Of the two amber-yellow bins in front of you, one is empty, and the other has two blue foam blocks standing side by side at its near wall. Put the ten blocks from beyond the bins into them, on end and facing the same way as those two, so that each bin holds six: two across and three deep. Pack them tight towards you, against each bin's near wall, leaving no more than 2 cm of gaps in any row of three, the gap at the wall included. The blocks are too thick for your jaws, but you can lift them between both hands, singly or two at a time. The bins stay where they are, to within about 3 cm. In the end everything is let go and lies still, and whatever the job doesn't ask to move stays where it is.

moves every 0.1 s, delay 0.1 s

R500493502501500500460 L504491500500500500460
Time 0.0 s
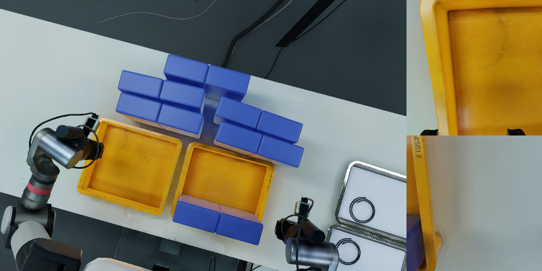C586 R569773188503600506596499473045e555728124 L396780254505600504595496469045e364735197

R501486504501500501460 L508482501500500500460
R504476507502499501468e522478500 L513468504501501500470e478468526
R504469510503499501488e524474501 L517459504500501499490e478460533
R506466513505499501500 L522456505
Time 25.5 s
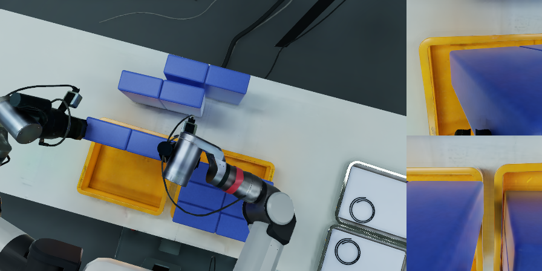C586 R473751244486599504595514472000e536704212 L397751266531595501592471473000e346698211

R468498472501498503500e493488507 L482500467
R476496482502498502500 L490500475
R485496492 L499498486
R490497497501499503500 L505498494
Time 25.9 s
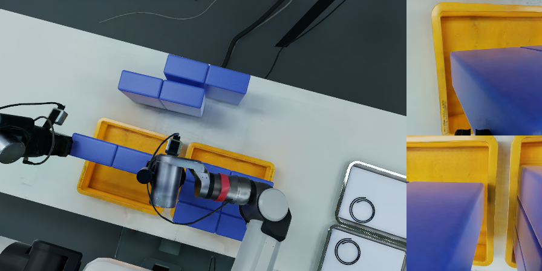C586 R464751233486599504595515473000e533703214 L388751255530595501592471473000e340698198

R493497500 L508498497
R493497501 L508498497
R493496501 L508499497
R493496501 L508499497
R493496501 L508498497
R493496501 L508498497
R491501494 L505504490
R489507486 L503509482
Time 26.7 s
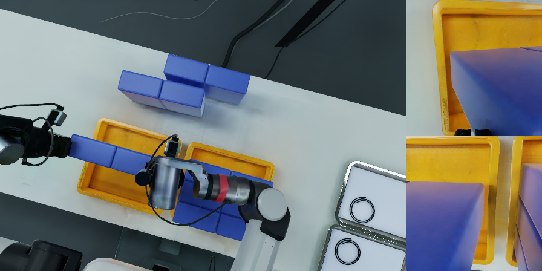C586 R464752232486599504595515473000e533704214 L387751254530595500592471473000e340699195

R485514475 L500516472
R483518469e498502500 L498520466
R482520466500499503500e497501501 L497523463
R484519467 L498522463
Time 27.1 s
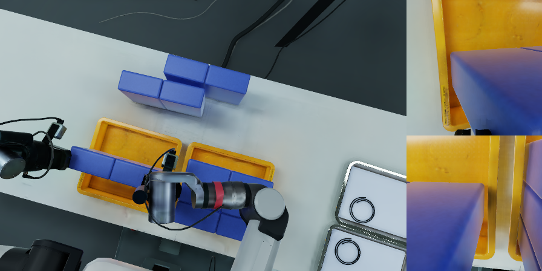C586 R461759222486599504595515472000e533707213 L384759243530595501592471473000e339703184

R482520466501499503500 L497522462
R482521465500498503500 L497523462
R484516470 L498518467
R486511476 L500513472
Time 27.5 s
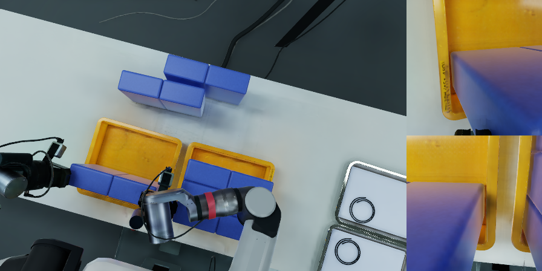C586 R457768208486599504595515473000e530711211 L381768230530595500592471473000e341707169

R488506485e492500502 L503509482
R490504491e494496504 L505506488
R496502496 L504504494
R500501497 L501504497
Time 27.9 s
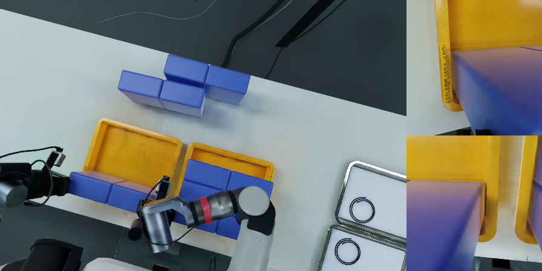C586 R455772202485599504595515474000e528713211 L379772224530595501592471473000e343707161

R506499497 L496502500
R511499496 L491500503
R508500497 L492500503
R503500498 L497500501
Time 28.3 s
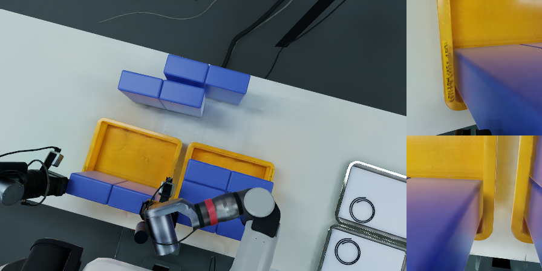C586 R457772201483598504595517474000e531713210 L377773224533594500591469472000e343707161

hold
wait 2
R503494506 L502493507
R505488513 L504486513
R507477525 L508474525
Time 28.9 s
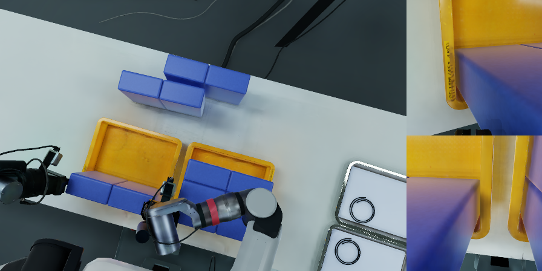C586 R458770202483598503595517474000e533711211 L377771225533594499591468473000e342707164

R509470532 L510467532
R513468541502501499500 L513465541
R516470545 L515467544503501499500
R521479551504501499500 L521477550506502496500
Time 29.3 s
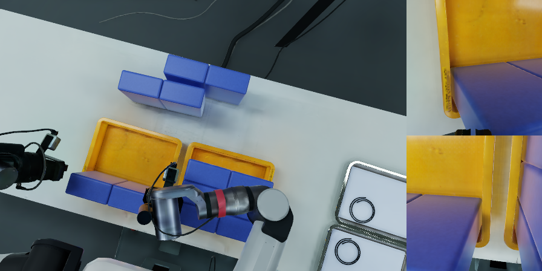C586 R462759215484599504595517475000e537703213 L381758239533594500591468473000e339704178

R525488556505501498500 L526487553508501494500
R529495558505501498500 L529494555509501492500
R530497559505500498500 L531497556509501491500
R531499559505500497500 L531499556509501491500
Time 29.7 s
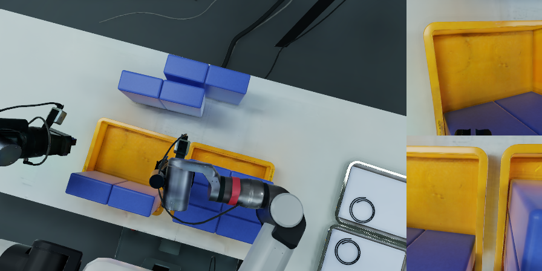C586 R473755238486598510596516477000e542697212 L391754261541590510587464468000e341703195

R530499559505501498500 L531498556510502491500
R530499559506501498500e497503501 L531498557511502491500
R530499559506501497500e492504503 L533499557510501491500
R528501556505500498500 L533499556509501491500
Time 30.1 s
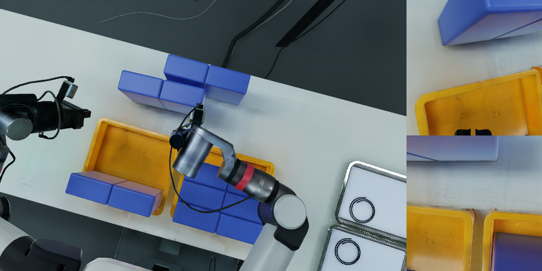C586 R485755263490598518597514479000e542695213 L402754284552582522582459460000e348708209

R529499558505500498500 L534498556510502490500
R526498552505501498500 L530498550509501491500
R522498546504501498500 L527498543507501493500
R515499533503500499500 L520498531505501495500
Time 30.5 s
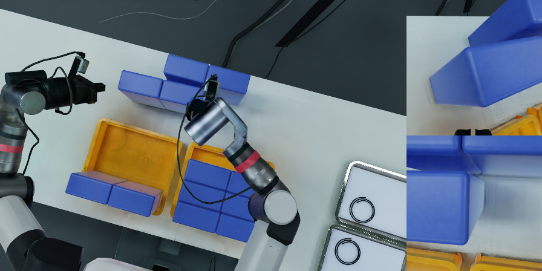C586 R496755286493597525597512481000e536694215 L413754306562572531576455453000e360713222

R510499522 L516498522504500496500
R504499510 L508499511
R500499503 L504500503
R498499501
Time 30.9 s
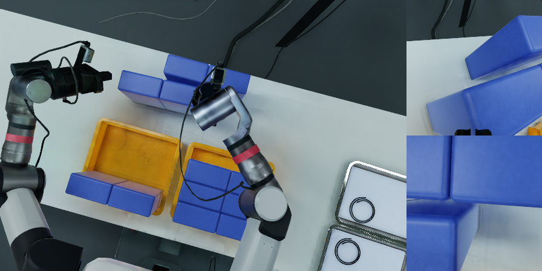C586 R500755293494596527597512481000e531692217 L417753313565568534574454451000e367714227

hold
hold
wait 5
R500508500 L500510500
R500516499 L500520500
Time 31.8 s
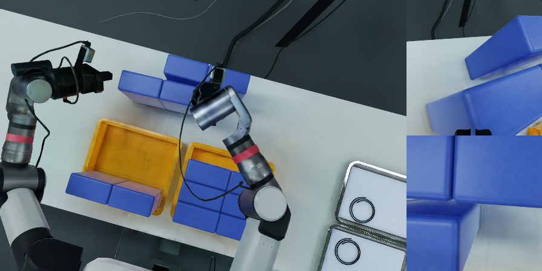C586 R499755294493596527597512481000e530693218 L418754314565568534574454450000e367715227

R502526498 L500532498
R502531498 L499538498
R501532498 L499539498
R501529498 L500536498
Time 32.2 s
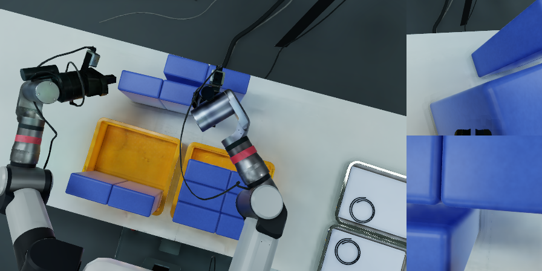C586 R499765294493596528597513481000e529697217 L418766313565568534574455450000e370719227

R495519500 L506522497
R490510501 L512509496
R486503502 L514502496
R487500502 L514501494
